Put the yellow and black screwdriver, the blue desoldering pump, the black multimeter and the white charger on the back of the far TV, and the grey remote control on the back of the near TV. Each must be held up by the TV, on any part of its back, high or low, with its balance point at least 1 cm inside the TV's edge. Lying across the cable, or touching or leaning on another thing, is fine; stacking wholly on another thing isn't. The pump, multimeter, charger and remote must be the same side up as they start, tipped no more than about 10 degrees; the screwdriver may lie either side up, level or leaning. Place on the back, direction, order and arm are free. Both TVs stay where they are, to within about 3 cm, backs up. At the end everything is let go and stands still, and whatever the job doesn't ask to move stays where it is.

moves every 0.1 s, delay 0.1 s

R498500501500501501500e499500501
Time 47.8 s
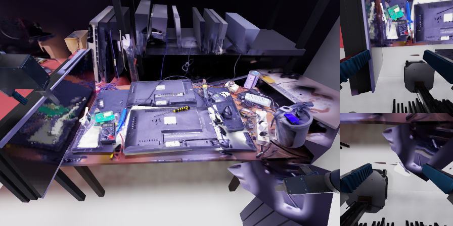C543 R601646307495595530600504505091e635626256 L399580346498596529600503498092e364557300 E500543

R492503505499503502500e496500504
R483505510497505505500e491501510
R474507515496508508500e485501515
R466507520495510510500e481501519
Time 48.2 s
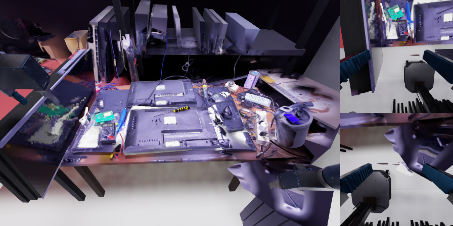C543 R596647310491595529600509498091e632626259 L399580346498596529600503498092e364557300 E500543

R458506523493511511500e477499524
R451505524492513512500e473497527
R445504524491515512500e469495528
R439502524489516512500e466492530
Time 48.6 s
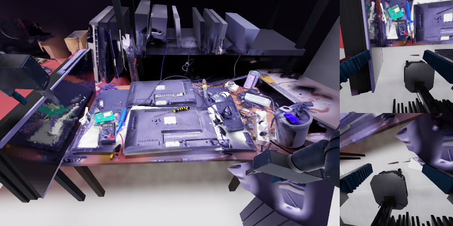C543 R577650320480596521594525477092e622625269 L399580346498596529600503498092e364557300 E500543

R435499523488516512500e464488531
R432495521487516511500e462485530
R433493516487517509500e461482528
R431492513486517508500e460479526
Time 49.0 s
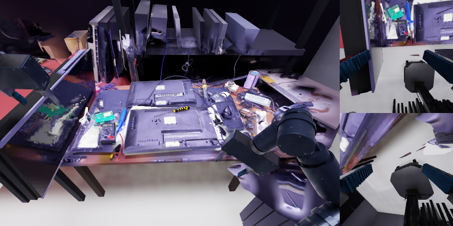C543 R549649329468594510579533449092e606619281 L399580346498596529600503498092e364557300 E500543

R433490510485517506500e460476523
R436489506486517504500e460474521
R439489502487516503500e462474516
R444489500487516502500e464473513
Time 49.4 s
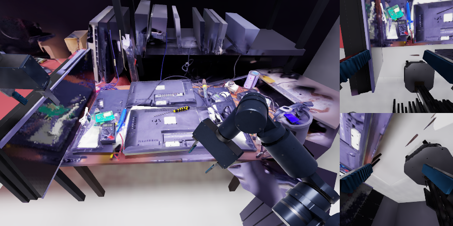C543 R521644332462592500559525423092e589609291 L399580346498596529600503498092e364557300 E500543

R450490498488515500500e467474510
R456491496490514499500e470475507
R463493496491513499500e474479504
R470495496492511499500e478482502
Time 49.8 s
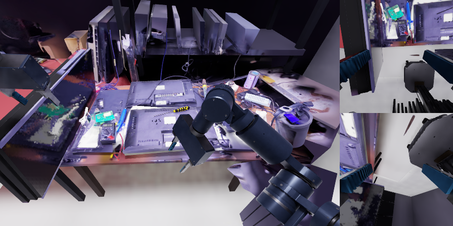C543 R500640331461592493540510409092e576599295 L399580346498596529600503498092e364557300 E500543

R478496497494509499500e484485501
R484497497496507499500e489489500
R491499499498504499500e494494500
R497501500e498498500
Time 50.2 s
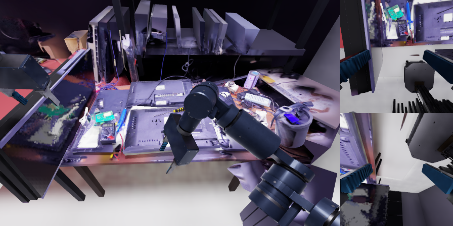C543 R491638330461592490529502404092e569593295 L399580346498596529600503498092e364557300 E500543

hold
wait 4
B505499499
B510497500
B514496500
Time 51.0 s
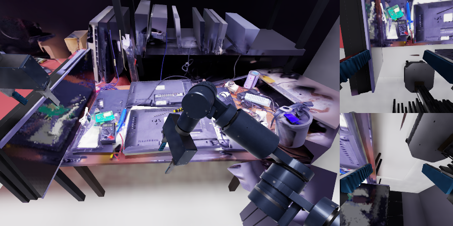C543 R490638330461592490528502404092e568593295 L399580346498596529600503498092e364557301 E500543

B518494501
B519493501
B520493501
B520493501
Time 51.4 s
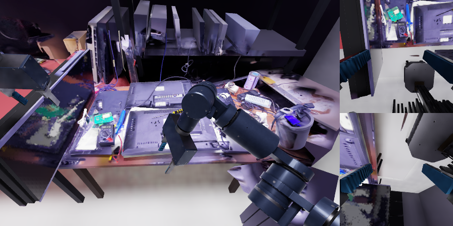C544 R491639330461592490529502404092e569593296 L400580346498596529600503498092e365557300 E500543

B520493501
B520493501
B520493501
B520493502
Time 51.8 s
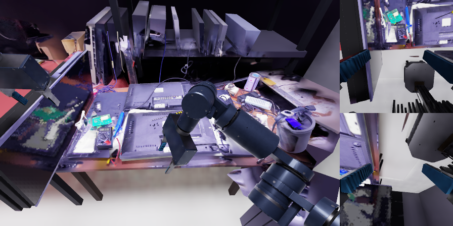C543 R494639329461592490528502404092e572593294 L403581344498596529600503498092e368558299 E500543

B520493502
B520493502
B520493501
B520493501
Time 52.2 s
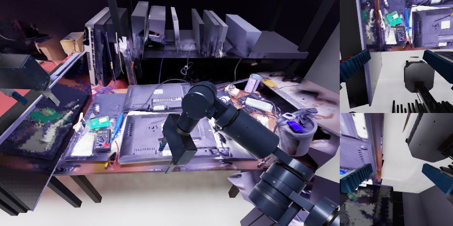C543 R490636333461592490529502404092e568590298 L398577348498596529600503498092e364554303 E500543

B520493501
B520493501
B520493502
B520493502
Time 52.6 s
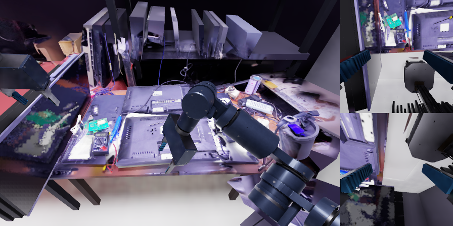C543 R491642330461592491528502404092e569596295 L400583346498596529600503497092e365560301 E500543

B520493502
B520493501
B520493501
B520493501
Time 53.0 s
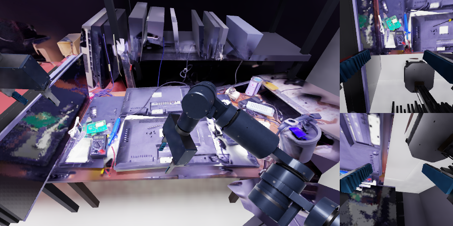C543 R492639331461592490529502404092e570593297 L401580347498596529600503498092e366557302 E500543

B520493501
B520493501
B520493502
B520493502
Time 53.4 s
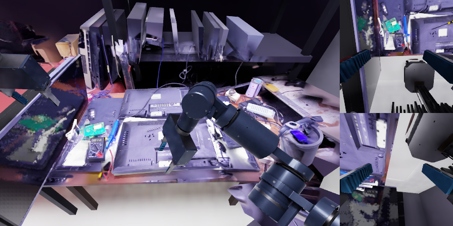C543 R494636328461592491528502404092e571590293 L402577344498596529600503498092e368554299 E500543

B520493502
B520493501
B520492501
B520492501
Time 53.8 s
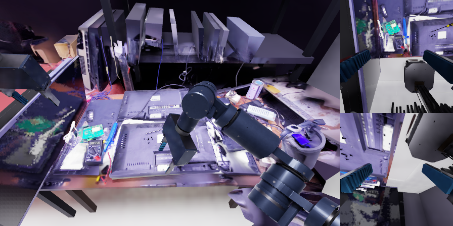C543 R493637332461592490528502404092e571591298 L402578348498596529600503498092e367555303 E500543

B520492501
B520493502
B520493502
B520493501
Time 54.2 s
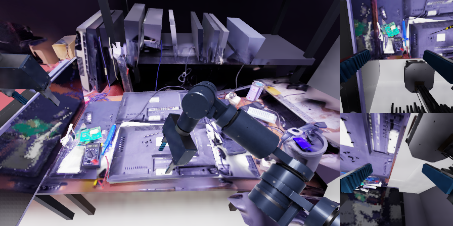C543 R492639331461592491528502404092e570593297 L401581347498596529600503498092e366558302 E500543

B520493501
B520493501
B520493502
B520493502
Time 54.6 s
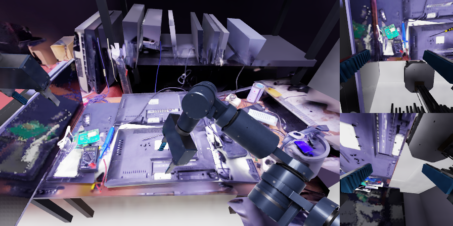C543 R492637330461592490528502404092e570591296 L401578346498596529600503498092e366556301 E500543

B520493502
B520493501
B519493501
B519493501
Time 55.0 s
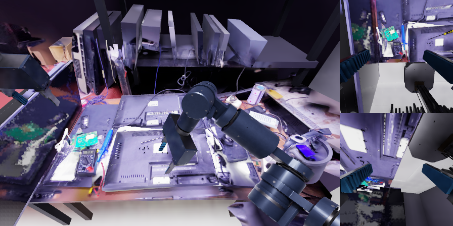C543 R491638332461592491528502404092e568592296 L399580348498596529600503497092e364557303 E500543

B519493501
B520493501
B520493502
B520493502
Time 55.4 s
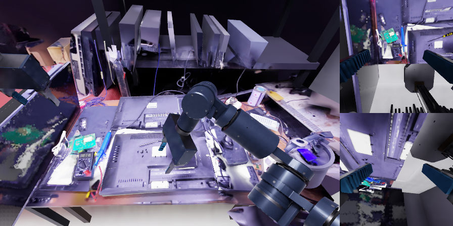C543 R492637335461592491527502404092e570591300 L401578352498596529600503497092e366555307 E500543

B520493502
B520493501
B520493501
B520493501
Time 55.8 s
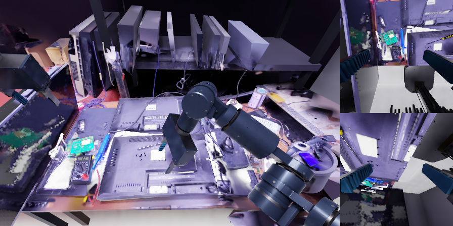C543 R491635332461592490528502404092e569589297 L400576348498596529600503498092e365554302 E500543

B520493502
B520493502
B520493502
B520493501
